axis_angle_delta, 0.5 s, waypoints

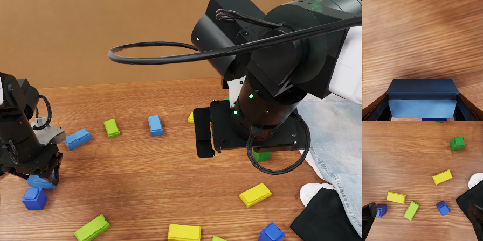R 243 -135 221, 43 0 -90, 1 -100 1, 93. L 367 273 15, -1 0 -100, -25 -97 0, 62. Camera -56 -36 543, 75 -3 -66, -6 -100 -3

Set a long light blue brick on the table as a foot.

right position: 0.1 0.0 0.0; rotation: 0.93 -0.31 0.18 0.3
left position: 0.4 -4.7 6.0; rotation: 0.10 -0.47 0.88 0.4; gripper: 5.1
